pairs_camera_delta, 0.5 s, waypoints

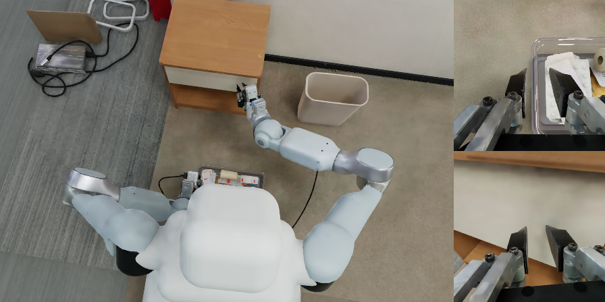R 54 -264 1327, -30 -70 65, 95 -30 11, 22. L -136 111 1471, 8 -38 92, 99 14 -3, 25. Camera 1549, 1 -30 -95

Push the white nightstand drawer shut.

R: position x=+2 y=-4 z=+0 rotation rx=+0.2 ry=+0.1 rz=+0.3 | L: position x=+0 y=+0 z=+0 grip=-1
